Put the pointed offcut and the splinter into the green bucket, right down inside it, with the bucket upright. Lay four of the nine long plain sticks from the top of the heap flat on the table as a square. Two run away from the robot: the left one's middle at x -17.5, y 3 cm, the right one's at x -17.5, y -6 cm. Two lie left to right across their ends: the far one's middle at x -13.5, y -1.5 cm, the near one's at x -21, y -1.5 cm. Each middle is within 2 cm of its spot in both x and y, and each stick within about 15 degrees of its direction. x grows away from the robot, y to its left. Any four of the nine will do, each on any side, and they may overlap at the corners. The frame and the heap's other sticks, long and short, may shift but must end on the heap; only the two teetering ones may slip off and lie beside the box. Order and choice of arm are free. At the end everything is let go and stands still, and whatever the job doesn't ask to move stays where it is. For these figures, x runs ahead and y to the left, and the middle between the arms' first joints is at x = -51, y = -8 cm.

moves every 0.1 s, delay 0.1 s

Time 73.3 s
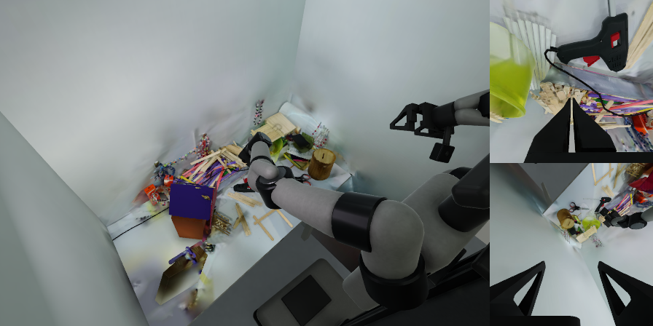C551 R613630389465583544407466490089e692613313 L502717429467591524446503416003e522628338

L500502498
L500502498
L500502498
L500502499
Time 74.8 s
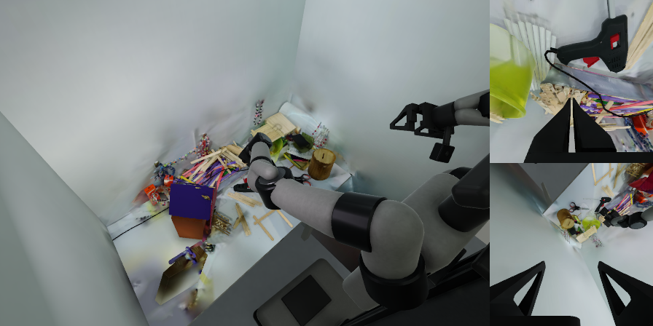C551 R613630389465583544407466490089e692613313 L503718428467591524446503416003e521628338

L499494501
L499487499
L500481497
L498473498
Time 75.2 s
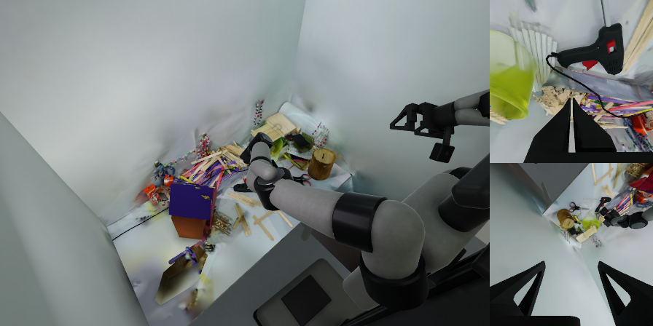C551 R613630389465583544407466490089e692613313 L505716427469592524445503417003e520626336

L496469497
L494482500
L492495503
L492502504
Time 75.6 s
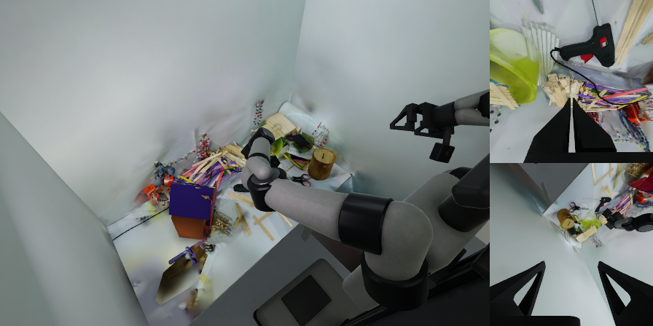C551 R613630389465583544407466490089e692613313 L504710426467592524446502416003e517623334

L498501506
L501499508
L500497510
L497498508
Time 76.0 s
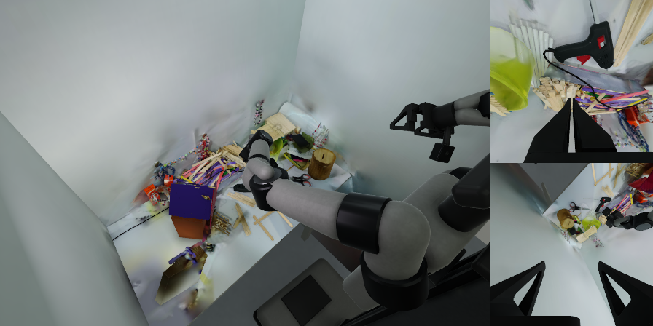C551 R613630389465583544407466490089e692613313 L503713426467592522446501416003e518624335

L498498508
L499497507
L500495506501500500515
L500494506501500500515
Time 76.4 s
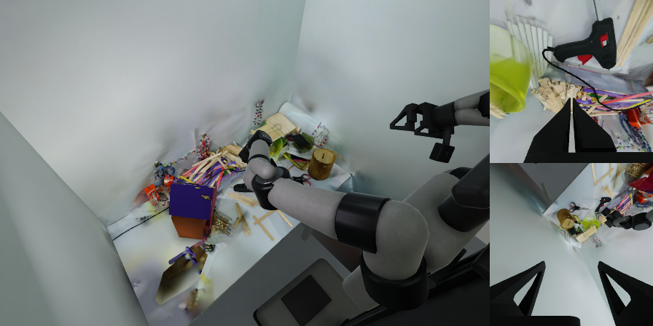C551 R613630389465583544407466490089e692613313 L503714426467592522446500416007e519625336

L499493506502500500508
L498494505
L498494504
L498494504
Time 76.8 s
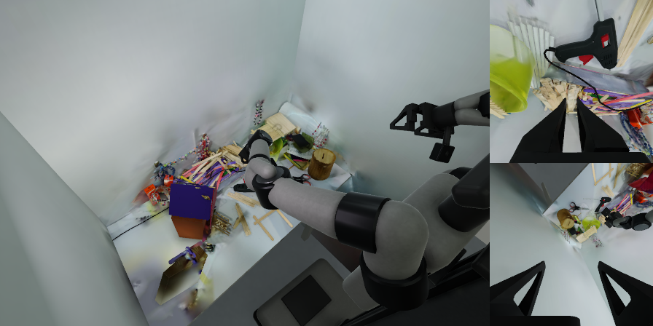C551 R613630389465583544407466490089e692613313 L503714427467592522446501416017e519625337

L499496503
L499498502
L499498501
L499498501
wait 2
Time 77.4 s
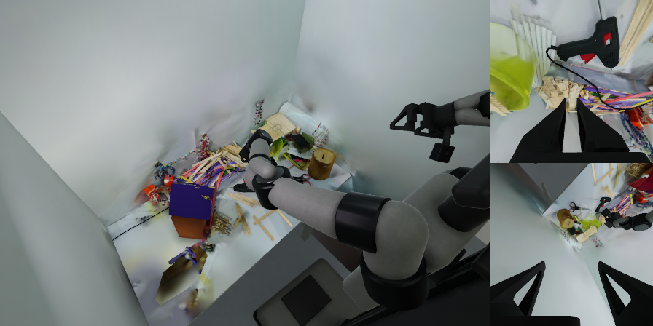C551 R613630389465583544407466490089e692613313 L503713428467592523446502416017e519625337

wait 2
L492500503503500506492
L486499506505501511492
L492502502503502508500
L495504501503502506492
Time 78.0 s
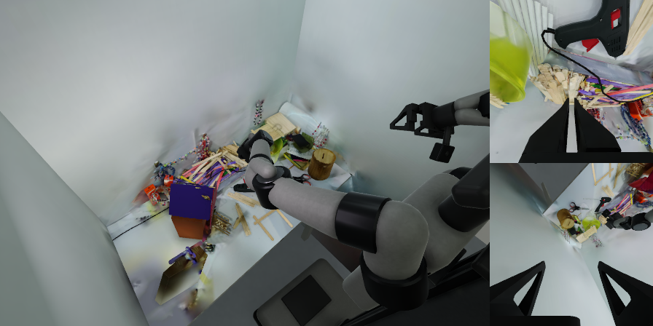C551 R613630389465583544407466490089e692613313 L499712430459587528446502416008e520625336

L494503503503502507492
L492504501502501507500
L496505500502501505500
L500507500
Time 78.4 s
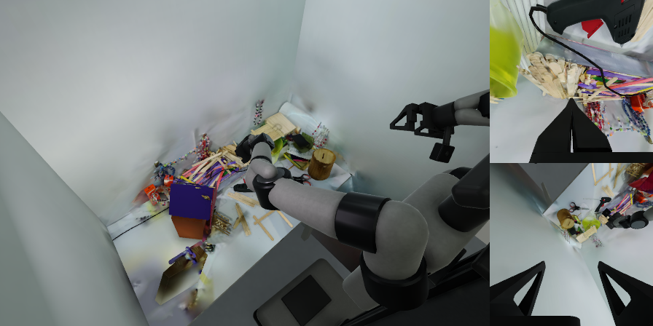C551 R613630389465583544407466490089e692613313 L495711432451580533445501417000e520626336

L501509500
L501508501
L501508501
L502507502
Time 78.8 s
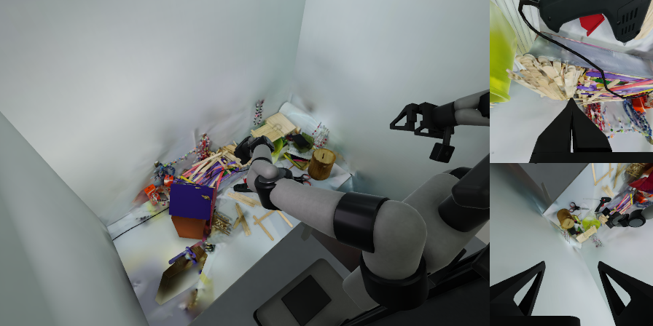C551 R613630389465583544407466490089e692613313 L494713432450580534444500417000e521627337

L503506502
L504505500
L504504499
L504504499
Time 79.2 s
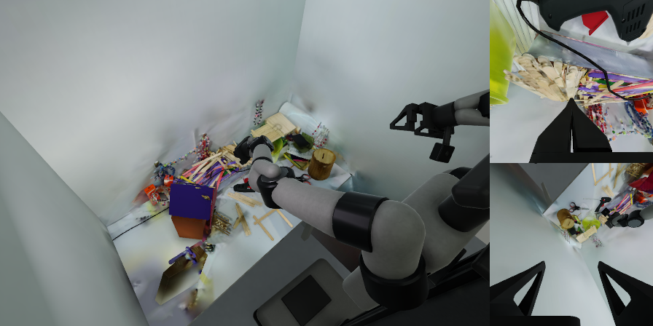C551 R613630389465583544407466490089e692613313 L493713433450580534444500417000e522628338

L503503499
L503503499
L503503499
L502502499
hold
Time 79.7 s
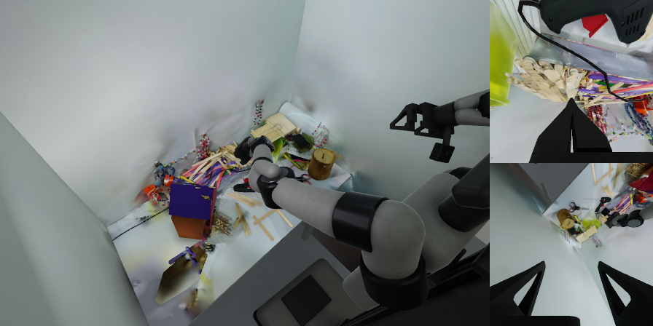C551 R613630389465583544407466490089e692613313 L494714433451580534444500417000e523628338

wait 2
L500505500
L500510500
L501510501
L501505501
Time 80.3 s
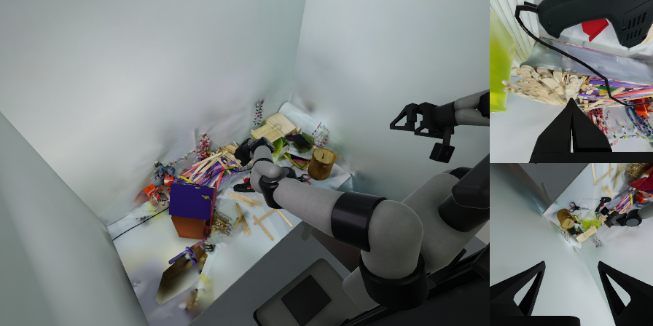C551 R613630389465583544407466490089e692613313 L494716433450580533444500417000e523629339

L503504498
L505504496
L506503495
L504503492
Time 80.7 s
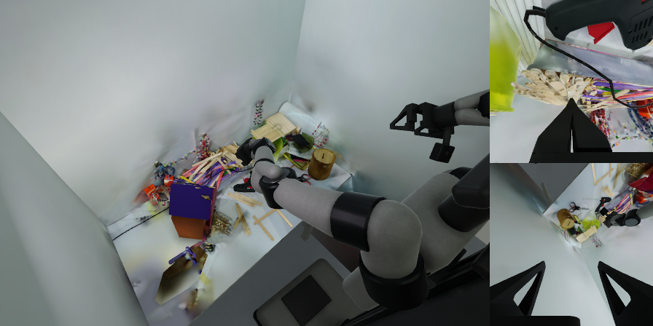C551 R613630389465583544407466490089e692613313 L496716433451580535443501418000e523629339

L503503491
L503503492
L501500494
L499498495
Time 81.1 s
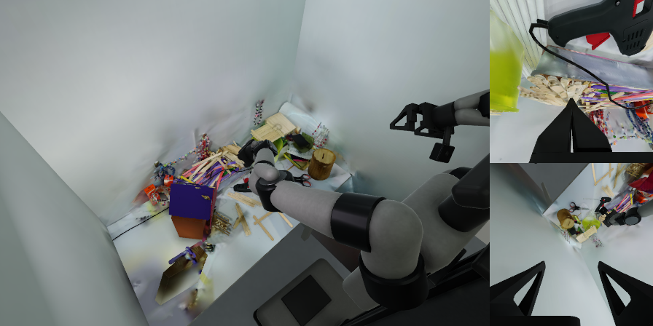C551 R613630389465583544407466490089e692613313 L498716432451580535443501418000e521629337

L498496497
L497496497
L502492494499499497500
L507489489500499493500
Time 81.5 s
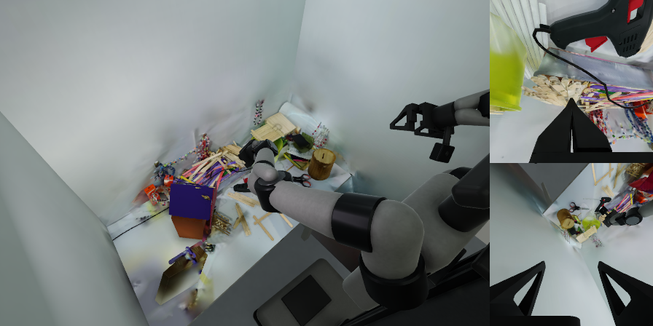C551 R613630389465583544407466490089e692613313 L499716431453581535443502418000e520628336

L509487486500500490500
L507488483500499490500
L500492488500499495500
L501493490500500495500
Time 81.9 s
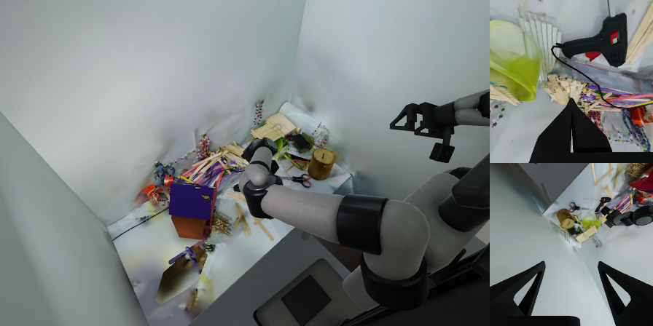C551 R613630389465583544407466490089e692613313 L505711426465587536443511418000e513624330

L506494489500500493500
L506492490500500493500
L500495495500499496500
L497501500
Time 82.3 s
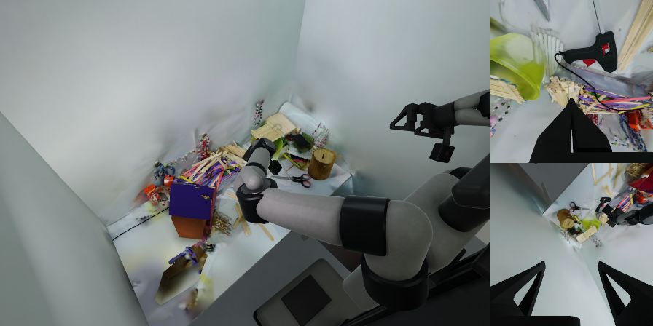C551 R613630389465583544407466490089e692613313 L508709423471589535444514418000e511622327

L496505502
L495505502
L499505503
L499503505
